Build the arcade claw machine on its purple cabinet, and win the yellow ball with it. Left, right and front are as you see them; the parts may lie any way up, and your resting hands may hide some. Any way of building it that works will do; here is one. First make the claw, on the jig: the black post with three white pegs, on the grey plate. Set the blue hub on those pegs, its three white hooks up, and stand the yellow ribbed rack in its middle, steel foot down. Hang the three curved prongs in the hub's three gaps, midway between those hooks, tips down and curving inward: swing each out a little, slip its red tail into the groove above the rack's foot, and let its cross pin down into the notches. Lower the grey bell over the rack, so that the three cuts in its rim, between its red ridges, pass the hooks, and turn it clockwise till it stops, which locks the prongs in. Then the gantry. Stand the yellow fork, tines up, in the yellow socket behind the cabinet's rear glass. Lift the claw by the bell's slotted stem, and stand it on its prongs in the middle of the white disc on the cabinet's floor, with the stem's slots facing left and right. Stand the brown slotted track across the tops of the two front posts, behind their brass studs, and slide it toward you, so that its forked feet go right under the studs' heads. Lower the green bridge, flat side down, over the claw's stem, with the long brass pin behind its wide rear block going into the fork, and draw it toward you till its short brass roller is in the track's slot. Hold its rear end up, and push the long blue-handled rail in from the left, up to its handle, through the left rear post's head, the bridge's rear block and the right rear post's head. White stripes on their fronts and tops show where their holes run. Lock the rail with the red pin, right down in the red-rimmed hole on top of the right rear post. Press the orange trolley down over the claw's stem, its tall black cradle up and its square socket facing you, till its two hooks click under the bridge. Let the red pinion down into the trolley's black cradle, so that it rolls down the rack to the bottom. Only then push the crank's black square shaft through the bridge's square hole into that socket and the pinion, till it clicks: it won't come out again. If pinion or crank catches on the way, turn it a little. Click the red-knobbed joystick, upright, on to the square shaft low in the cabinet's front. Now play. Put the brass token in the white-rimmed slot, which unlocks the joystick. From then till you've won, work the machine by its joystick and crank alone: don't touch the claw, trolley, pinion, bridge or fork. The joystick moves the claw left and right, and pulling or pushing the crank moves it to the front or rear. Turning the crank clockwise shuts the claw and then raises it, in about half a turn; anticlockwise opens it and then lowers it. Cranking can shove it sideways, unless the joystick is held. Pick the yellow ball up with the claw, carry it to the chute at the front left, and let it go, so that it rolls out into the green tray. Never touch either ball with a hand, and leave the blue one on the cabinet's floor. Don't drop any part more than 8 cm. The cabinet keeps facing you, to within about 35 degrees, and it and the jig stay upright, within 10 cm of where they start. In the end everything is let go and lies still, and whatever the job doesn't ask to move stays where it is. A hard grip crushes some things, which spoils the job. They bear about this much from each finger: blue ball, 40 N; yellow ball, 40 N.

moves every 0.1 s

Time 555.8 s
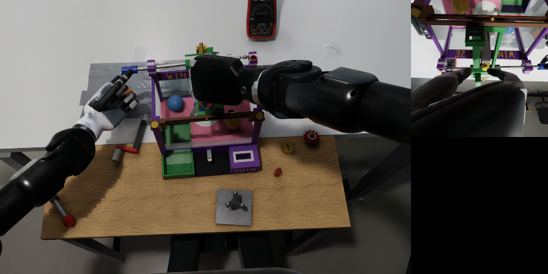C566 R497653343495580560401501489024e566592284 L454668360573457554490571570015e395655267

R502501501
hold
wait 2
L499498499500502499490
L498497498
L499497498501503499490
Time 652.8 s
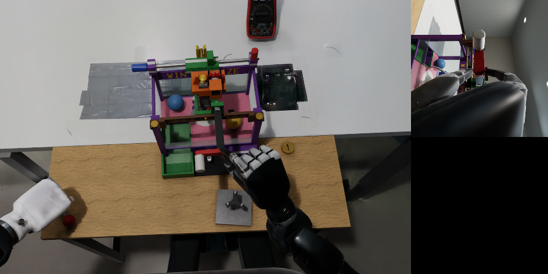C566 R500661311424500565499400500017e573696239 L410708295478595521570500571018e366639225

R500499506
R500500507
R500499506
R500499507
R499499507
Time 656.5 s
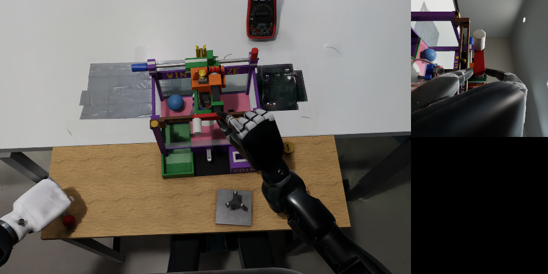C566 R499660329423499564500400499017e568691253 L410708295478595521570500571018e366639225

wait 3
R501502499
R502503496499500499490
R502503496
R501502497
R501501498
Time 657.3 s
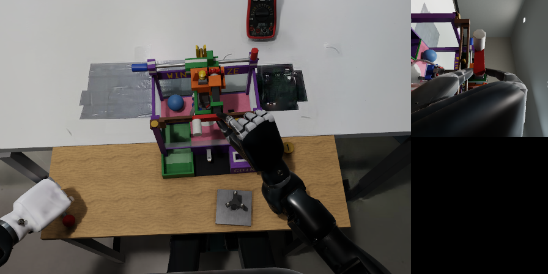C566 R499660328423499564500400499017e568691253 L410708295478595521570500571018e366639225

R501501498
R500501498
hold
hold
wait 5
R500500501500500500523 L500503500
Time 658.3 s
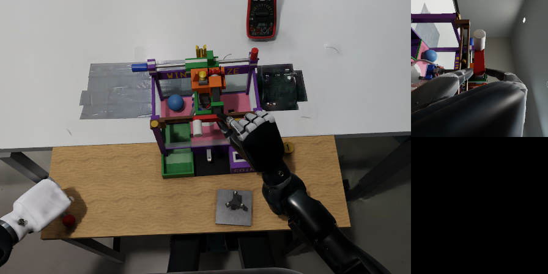C566 R499660328423499564500400499017e568691253 L410708295478595521570500571018e366639225

R499499501500500500523 L501506500500502500500
R499499501500500500515 L501507500500503499500
R499500501500500500506 L501507500499503499500
R502501496 L500508500499503500500
R505501492 L501507500
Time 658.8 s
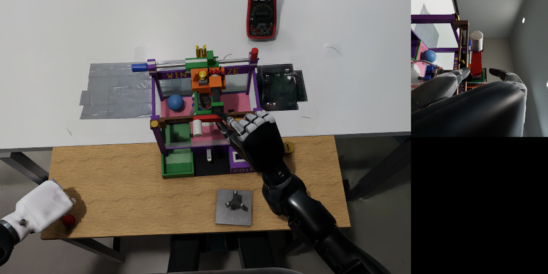C566 R499660327423499564501400499030e568691252 L410711295479595521573500569018e366641225

R508501489 L501505500500502500500
R508502489 L501503500
R507502490 L501503500
R506502492 L501502500
R506502493 L501502499
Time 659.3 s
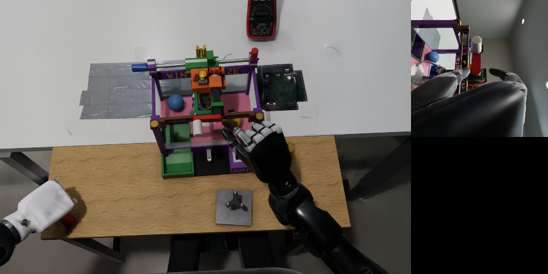C566 R502660322423499563501400499030e572692248 L410712295479595522574500568018e367642226

R505502494 L501502499500502500500
R505502494 L501502500
R505501494 L501502500
R504501497
R502502499
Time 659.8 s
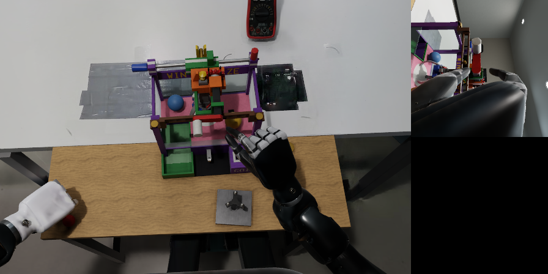C566 R504660319423499563501400499030e574693245 L410713295480595522574500567018e367642226

R501502501
hold
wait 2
L498500499500500500480
L497499499500500500480
L497499499
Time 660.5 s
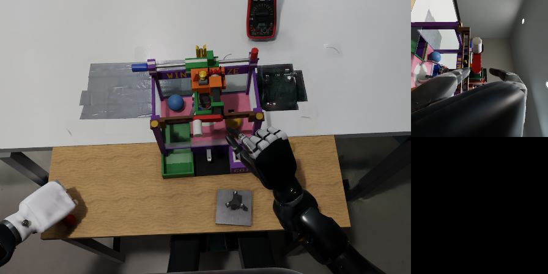C566 R504660319423499564501400499030e574693245 L410713295480595523575500566009e367642226

L498500499500500500495
L498500499500500500495
L498500499
hold
hold
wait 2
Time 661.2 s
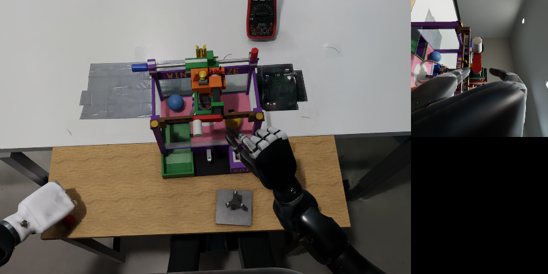C566 R504660319423499564500400499030e574693245 L410713295480595523575500566009e367642225

R508501501496503498514 L500490501
R517502501493506497514 L501480502
R532502498488509495509 L506469506501497494495
R543505497482510494500 L511462511502494489495
R550507489479511493500 L517472517502489480495
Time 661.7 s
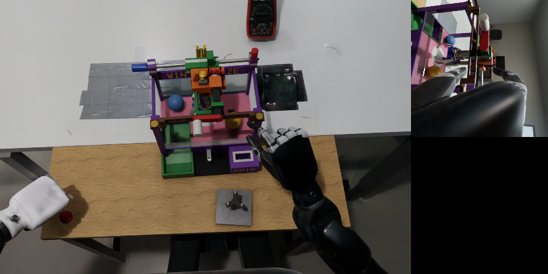C566 R517662320433520572493402520041e583692238 L412703296490597520570492571009e366638224

R552509482478511492500 L523484521502486472495
R547515476476509492500e528494462 L525493522500484469495
R542519476475507492500e521495466 L525497519497483468495
R536529488472507493500 L526496520496482469495
R532536501470507493500 L525496520495483469495
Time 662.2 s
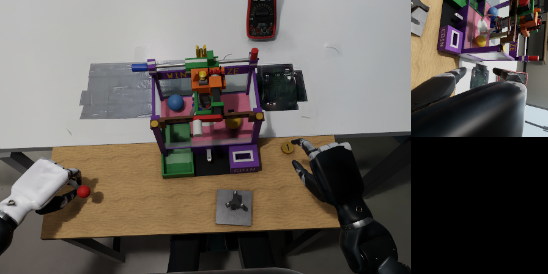C566 R538673313450561562485424563041e595688228 L424698306536591522534465587009e368648226

R526538519472506495500e499496518 L526496519493484469495
R519536531475505497500e486502529 L525496519491484470495
R508539538473505502500 L526495519490484470495e518540503
R501537539472504504500 L526495519490485469495e521542503
R495530536470502505500 L526496517488486469495
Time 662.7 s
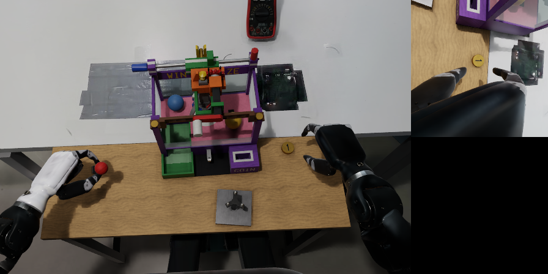C566 R547695327458587527491467594041e592686241 L436696315573564524491474596009e376665228

R489526530468501507500e469489555 L525497517487486469495
R485520521475499507500e465496542 L525497518487487470495
R479518514482498507500 L525501517487488471495
R484520506491498504500 L516509510492493483495
R492519502497498502500 L509516504498498494495e509509503
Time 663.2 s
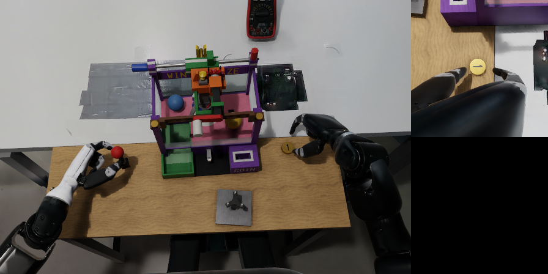C566 R544707334452588497494500600041e581683256 L445697322589535530468500595009e386679230

R494511500 L502512501e501500502
R496506498e492506497 L501505500
R495501499e492505498 L501498501
R495501499 L501497501
R496501498 L501497501
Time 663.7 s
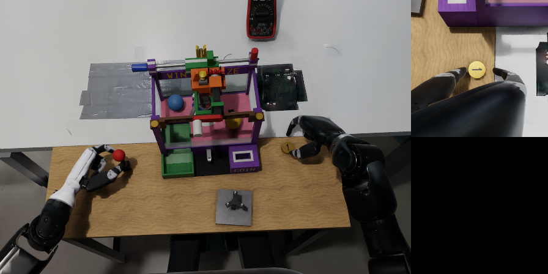C566 R543709334451587496493500600041e579685256 L445701322589535530468501595009e386679231

R498500499 L501497501
L501498501
hold
hold
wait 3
R500503500 L500499501499500499495
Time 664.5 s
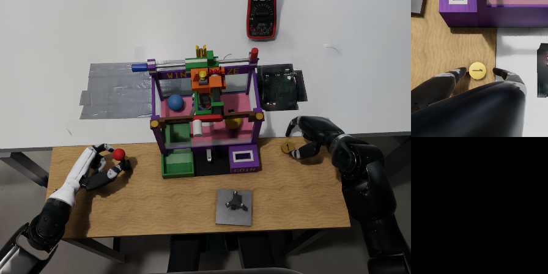C566 R542709334451587496492500600041e579685256 L445700322589535530468501595009e386679231

R500506499 L499499502498501499495
R501508499 L499501501
R502508500 L499503501499501499495
R501508500e490508495 L499505499e496494503
R501508500e488509495 L499506498e496493503
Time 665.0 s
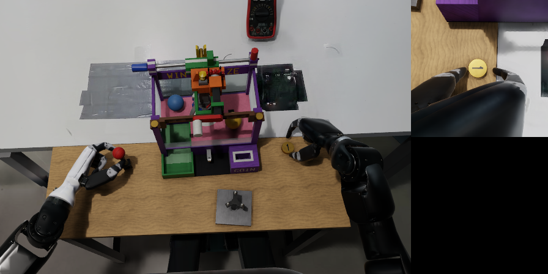C566 R543712334452587496492499600041e577686254 L445700323590532529469502595009e386678232

R498506498 L499506499
R498504498 L498504500
L499502500
L499502500
L499502500
L499502500
hold
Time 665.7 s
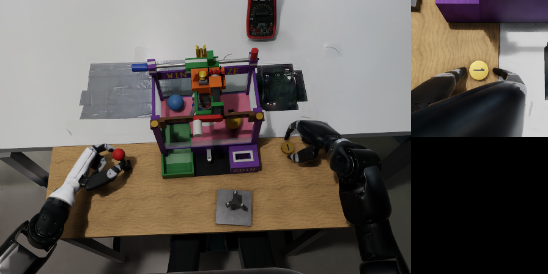C566 R542713333451587496492500600041e575688254 L445701323590533529469502595009e385677232

hold
hold
R501500499500500500460 L501501499500500500525
R502500498500500500460 L501502498500500500525
R501499498500500500475 L501502498500500500516
R501500498500500500475 L500501499500500500505
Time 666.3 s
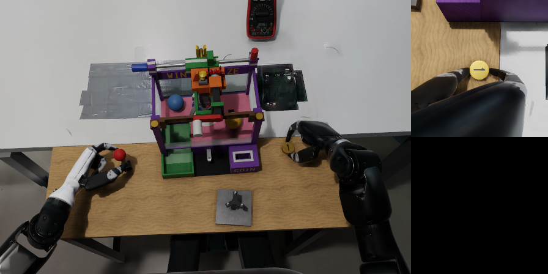C566 R543714333451587496492500600030e576688253 L445701322590533529469502595024e385677232

R501500499500500500475
hold
L495500498
L490499497
L486499496
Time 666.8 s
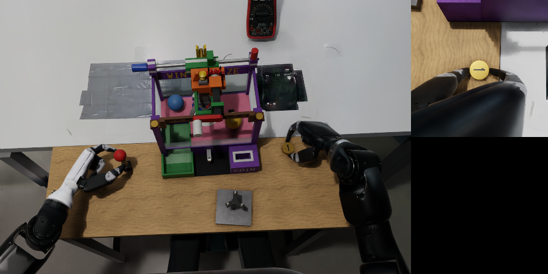C566 R542714333451587496492500600030e575688253 L443701321590533529469502595024e384676231

L485500496
L487500496e491490497
Re494503500 L489500497e492491498
Re493503500 L490500497
R498500500 L491499498
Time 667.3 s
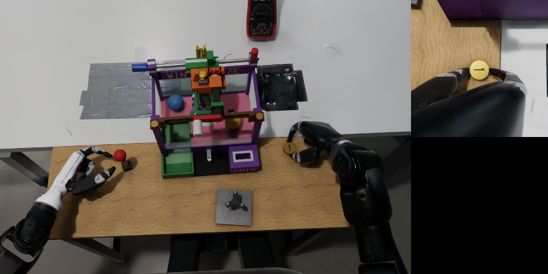C566 R543714333451587496492500600030e575689253 L438701320590533529469502595024e381673229

R497499500 L491499498
L492501497
L494501498
L497501499
hold
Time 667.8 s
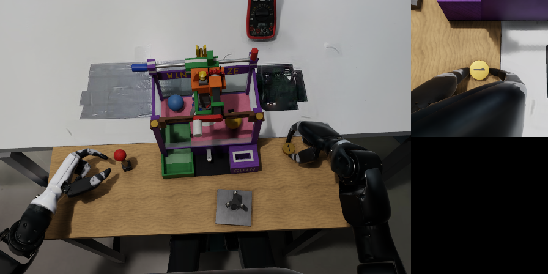C566 R543714333451587496492500600030e574689253 L436701319590533529469502595024e380672228

hold
hold
L495492500508504511512
L492485500518508522512
L491482500522510526507
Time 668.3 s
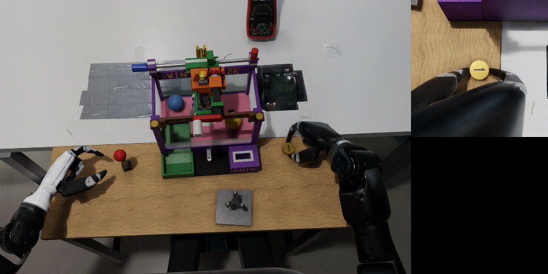C566 R543714333451587496492500600030e574689253 L433698319584547529477482596032e378668228

L493483499522510526500
L494486496521510527500
L494487495521511527500
L494490494520512528500
L494492495519511528500
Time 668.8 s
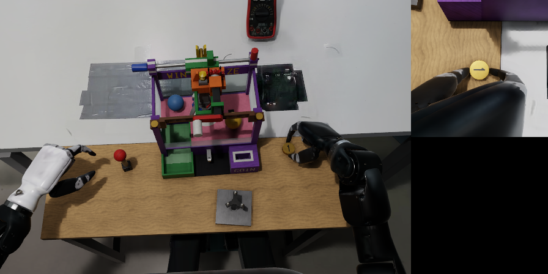C566 R543714333451587496492500600030e574689253 L430693317562570535510449586032e373660229

L493494494518512528500
L493495494518512528500
L491499494517512529500e494485498
L491502494516513529500
L489506494514512530500
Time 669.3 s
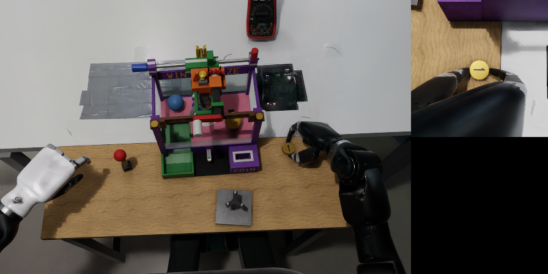C566 R543714333451587496492500600029e574689253 L426693314529583548556444562033e370652228

L489508494513512531500
L490511495512512531500
L489513497512511531500
L495516499512510531500
L501520500512510531500
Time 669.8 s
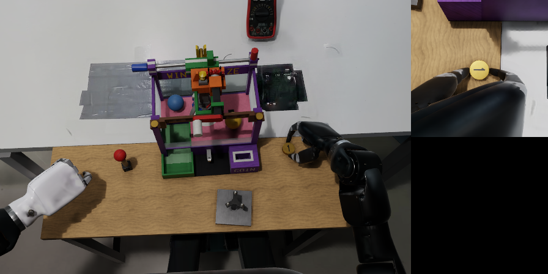C566 R543714333451587496492500600029e574689253 L419701311488576564592483536033e369648230

L526523500512507524500
L548527498512505516500
L565518496513504509500e527552515
L567507496515503506500e532553513
L556499499513501502500
